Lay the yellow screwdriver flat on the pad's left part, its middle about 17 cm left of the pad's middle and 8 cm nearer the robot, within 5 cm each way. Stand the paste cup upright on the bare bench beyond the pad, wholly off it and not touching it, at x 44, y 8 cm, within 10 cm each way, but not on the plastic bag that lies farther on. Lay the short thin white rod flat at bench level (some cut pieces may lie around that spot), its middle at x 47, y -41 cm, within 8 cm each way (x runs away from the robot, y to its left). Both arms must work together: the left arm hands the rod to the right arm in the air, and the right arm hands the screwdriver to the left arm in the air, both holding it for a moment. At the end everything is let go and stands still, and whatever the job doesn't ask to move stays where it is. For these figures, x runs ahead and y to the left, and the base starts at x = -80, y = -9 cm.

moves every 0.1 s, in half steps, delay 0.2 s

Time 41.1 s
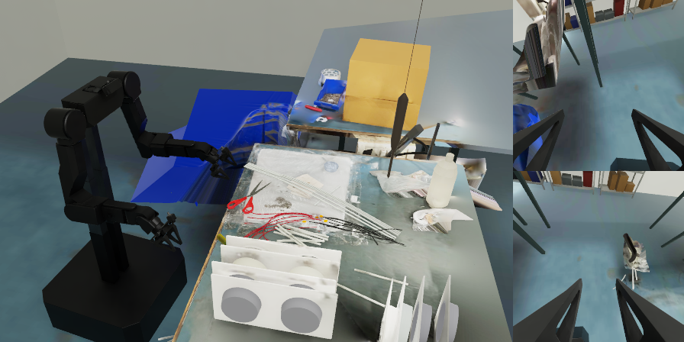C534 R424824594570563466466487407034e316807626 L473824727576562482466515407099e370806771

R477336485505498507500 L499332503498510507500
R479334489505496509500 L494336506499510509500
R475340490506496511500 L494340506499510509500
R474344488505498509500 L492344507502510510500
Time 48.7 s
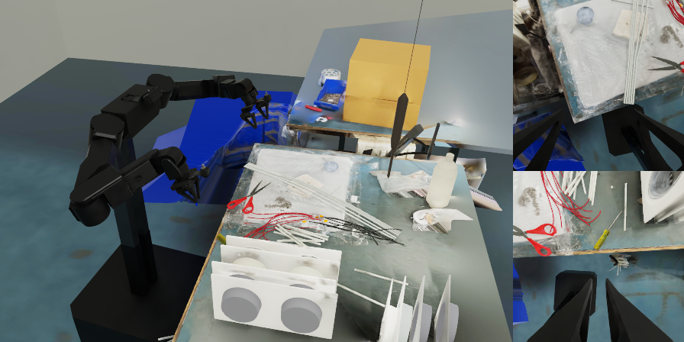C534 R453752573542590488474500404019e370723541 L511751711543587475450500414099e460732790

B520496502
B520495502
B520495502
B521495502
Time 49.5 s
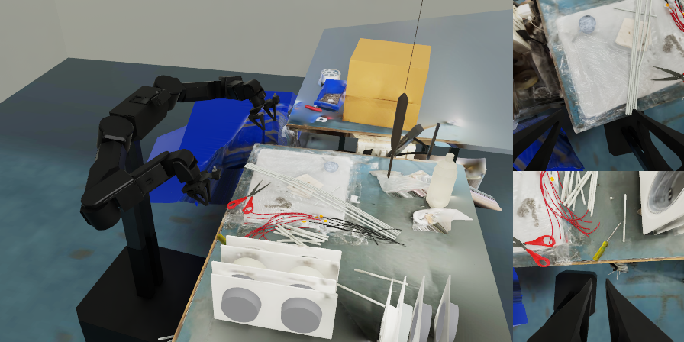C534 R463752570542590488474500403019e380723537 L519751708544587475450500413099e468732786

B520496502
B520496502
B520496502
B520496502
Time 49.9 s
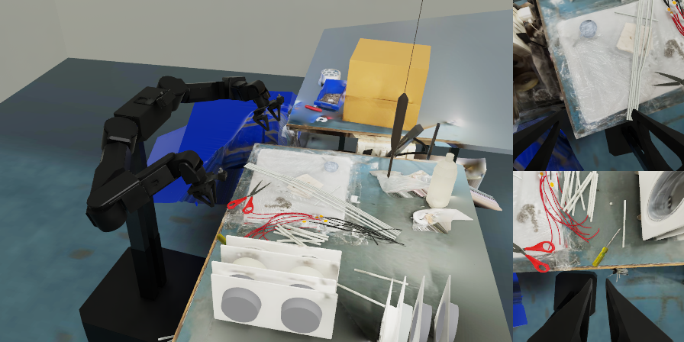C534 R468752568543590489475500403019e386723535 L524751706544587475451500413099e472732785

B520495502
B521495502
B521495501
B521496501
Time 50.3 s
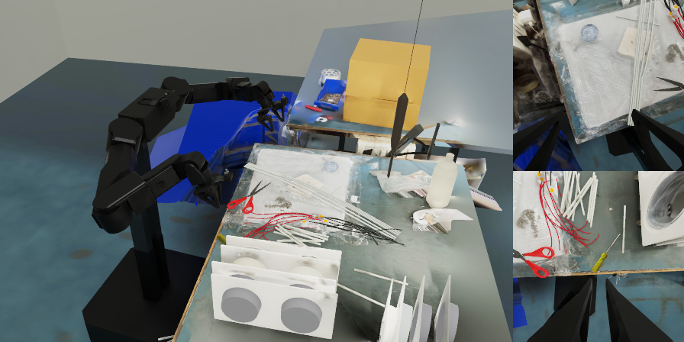C534 R473752566543590489475500403019e391723533 L528751705544587475451500413099e477732783

B521496502
B520496502
B520496502
B520496502
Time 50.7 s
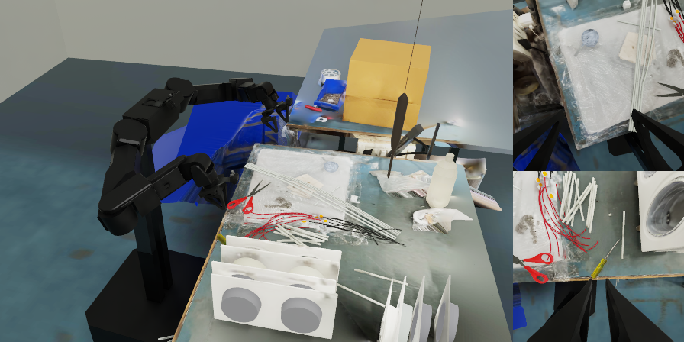C534 R478752564543590489475500403019e395723530 L533751703544587476451500413099e481732781

B520496502
B521496502
B521495502
B521495502
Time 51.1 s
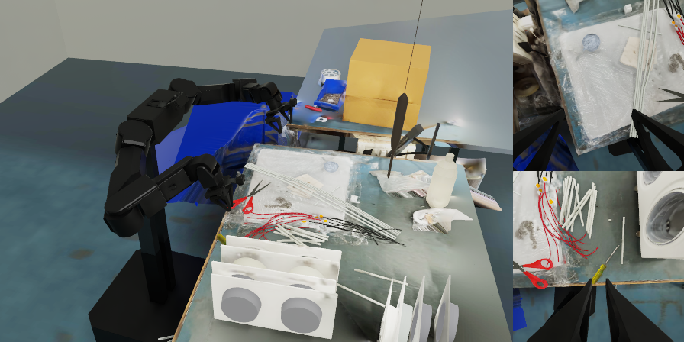C534 R483752562543590489475500403019e401723528 L537751701544587476451500413099e485732779

B521495502
B520496502
B520496502
B520496502
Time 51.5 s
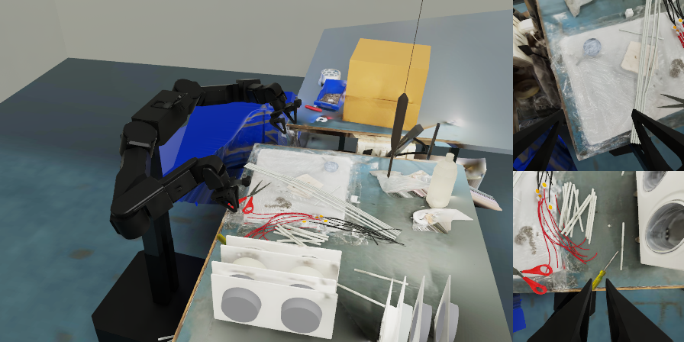C534 R488752560543590489476500403019e406723526 L542751700544587476452500412099e489732777

B520496502
B520496501
B521496501
B521496502
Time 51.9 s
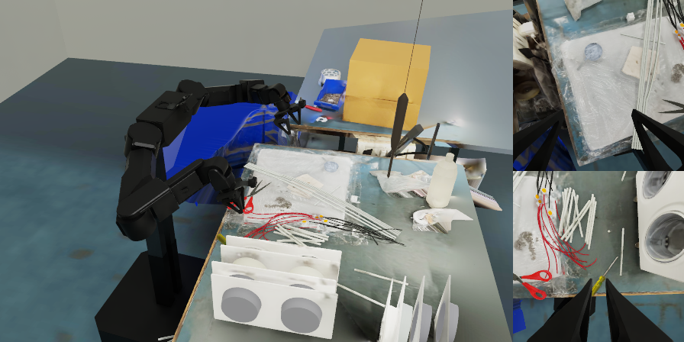C534 R493752559543590489476500403019e411723524 L546751698544587476452500412099e494732776

B521495502
B521495502
B520495502
B520496502
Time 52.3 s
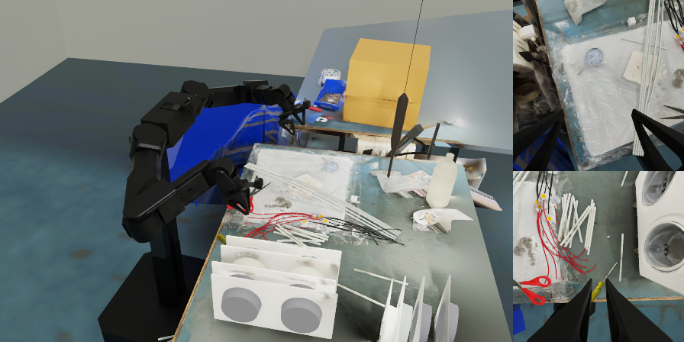C534 R498752557543590489476500403019e416723522 L551751696544587476452500412099e498732774

B520496502
B520496502
B520496502
B521496502
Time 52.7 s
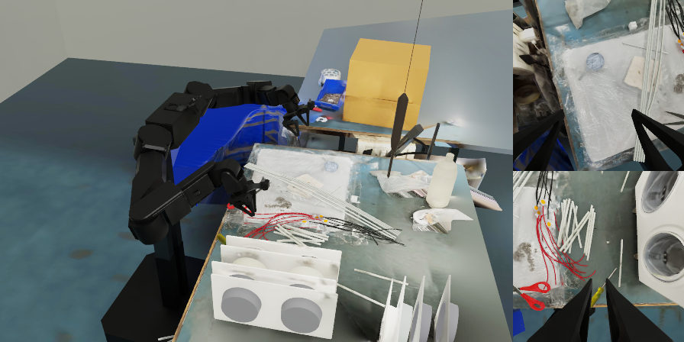C534 R502752556543590489477500403019e420723521 L555751695544587476453500412099e502732772

B521496501
B521495502
B521495502
B520495502
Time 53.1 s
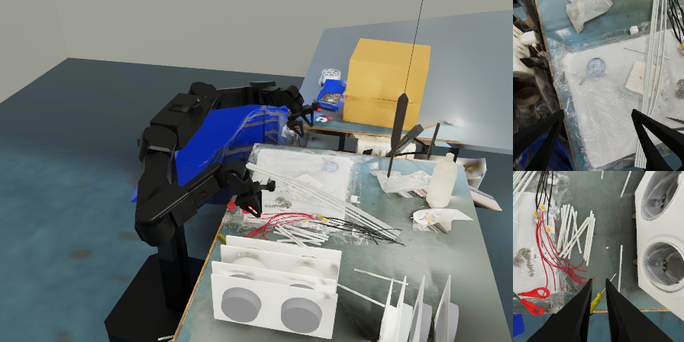C534 R508752554543590490477500403019e426723518 L560751693544587476453500412099e506732770

B520496502
B520496502
B520496502
B520496502
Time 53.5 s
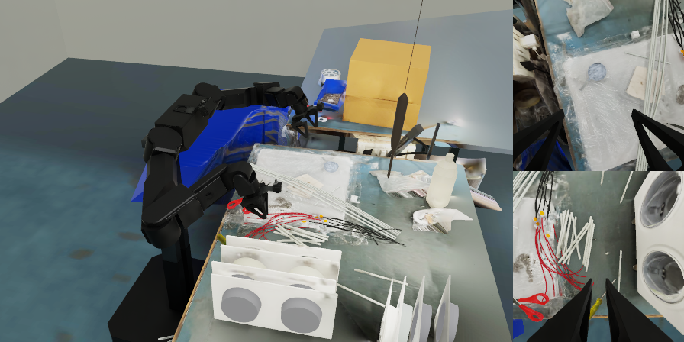C534 R512752552543590490477500403019e430723517 L564751692544587477453500412099e510732769

B520496502
B521496501
B516496501
B511497501
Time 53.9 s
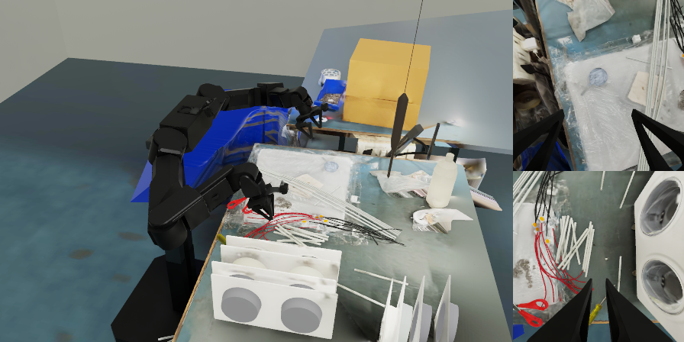C534 R517752550543590490478500403019e436723515 L569751690544587477453500412099e515732767

B506497501
hold
hold
hold
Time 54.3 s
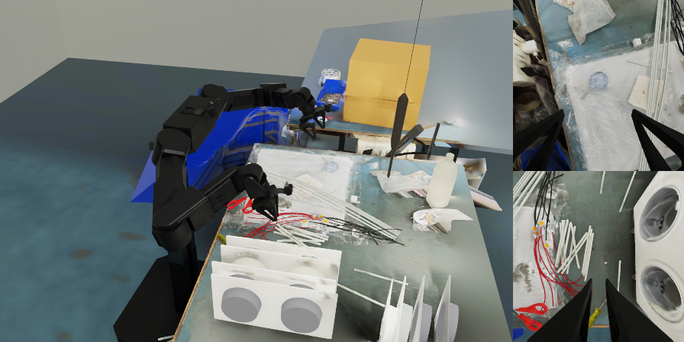C534 R520752549543590490478500403019e438723513 L571751689544587477453500411099e517732766

hold
R492504500503504503516 L506504498
R484510503508508506516 L513510494503500503500
R469522509516514512510 L524524489504500507500
R455530511521518517500e480482497 L537532483505498509500e527478478
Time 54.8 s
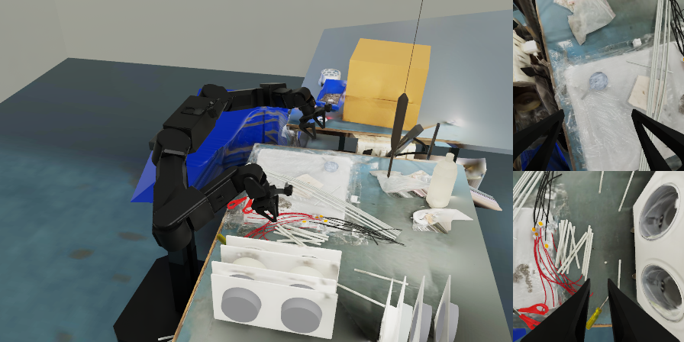C534 R519753549541591491475502403033e438723513 L571752689544587477453500412099e518731765

R441542513529524521500e470482496 L550546477505496511500e536474467
R432540503527532521500 L555550480508496514500
R430542510531532522500 L555568476506496515500
R428548517534530524500 L550576477506496515500
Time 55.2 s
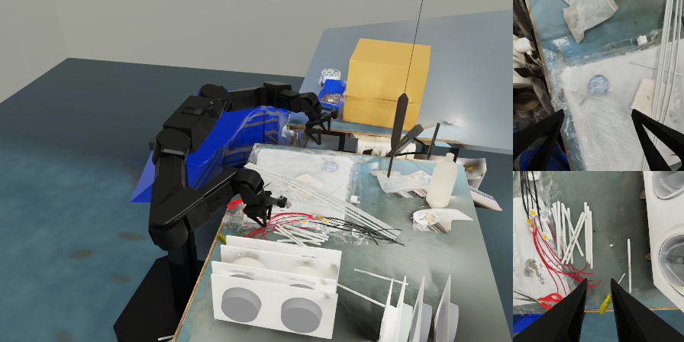C534 R509760552528596504456516412034e434723513 L579759685538590480453501412099e523730760

R425550513531532522500 L537576489506494513500e526496468
R423554514531532522500e436520502 L528576496505494509500e518492476
R427556515523522516500e433520505 L514558504508498506500
R437546504511518509500 L515534500
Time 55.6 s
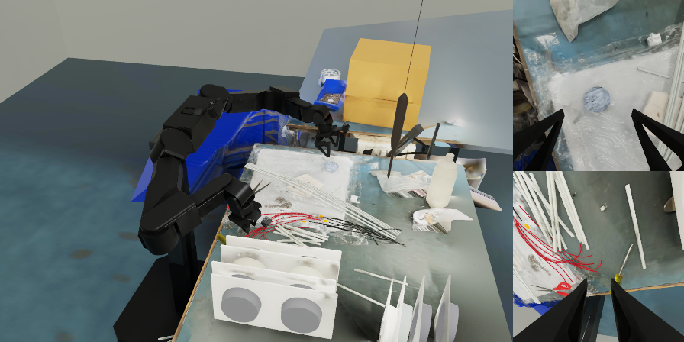C534 R494772558513596526434528430034e426727513 L585774681531594483455499411099e528731754

R446538509508510506500 L505532496
R460530507 L504534499
R474516505 L501534502e505492494
R478512504e481516506 L499530504e505488494
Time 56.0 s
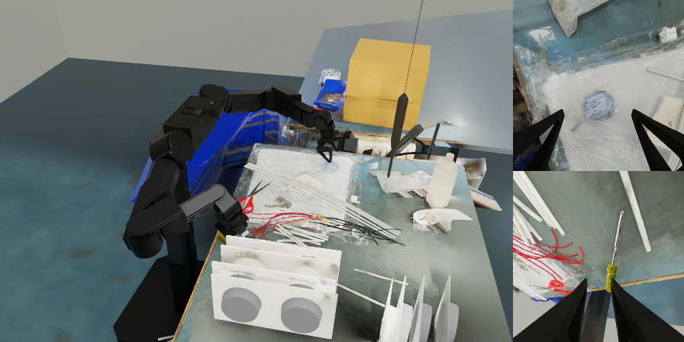C534 R484781559512595530427529438034e416732514 L588776681532593483455500411099e529731752

R484506503e487518504 L498518507
R491508505 L506504505
R495504512 L505502503
R500500506 L506502505
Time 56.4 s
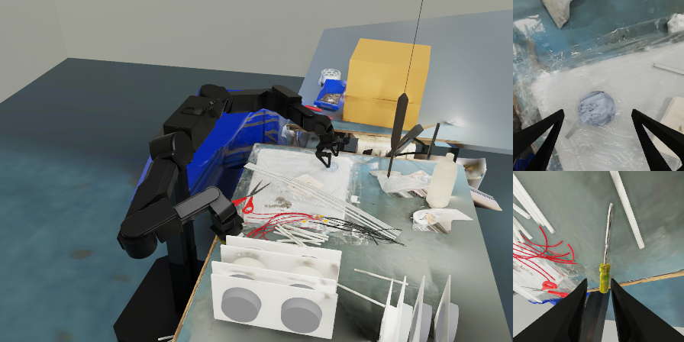C534 R481783559511595529427527438034e413733515 L587781680531594484454500411099e530730752

R502500506 L504502505
R501500504 L504502505
R502500506 L504502505
R501500504 L504502505
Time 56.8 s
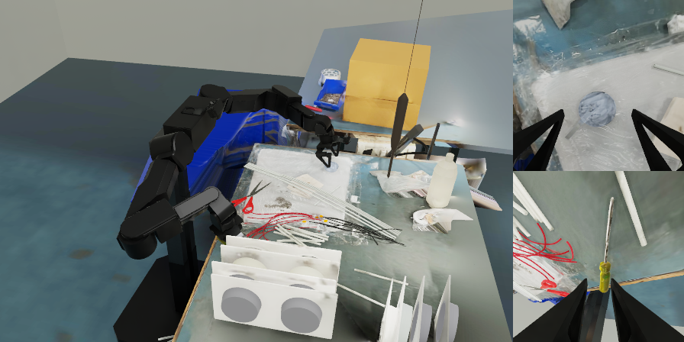C534 R481783559511595529427528438034e413734515 L587781680531594484454500411099e530730752

R501500504 L504502505
R501500504 L503502503
R501500504 L503502503
R501500504 L503502503
R501500504 L504502505
R501500504 L503502503
L503502503
L503502503
L503502503
L503502503
L501502504
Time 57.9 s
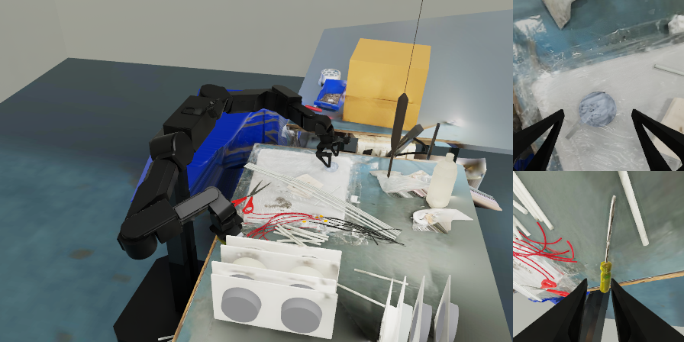C534 R481783559511595530427528437034e413734515 L587781680531594484454500411099e530730752

hold
hold
R496502501 L498508501
R494506500501498502500 L498514501
R494506500 L499512502
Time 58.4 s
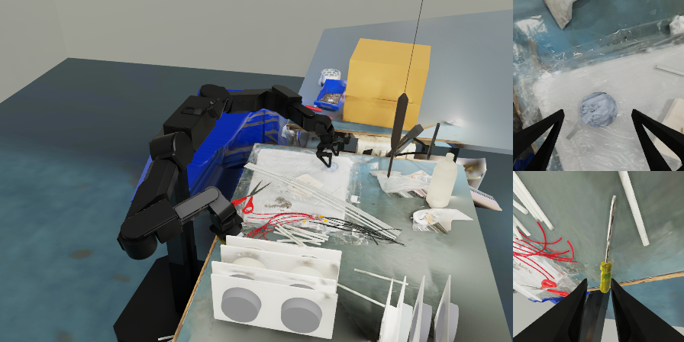C534 R481783559511595529427528437034e413734515 L588781680531594484455500411099e530731752

R494506495 L497518503
R494508493499500502500 L495524504
R496506493 L495524506
R500504492 L495522506e502496499
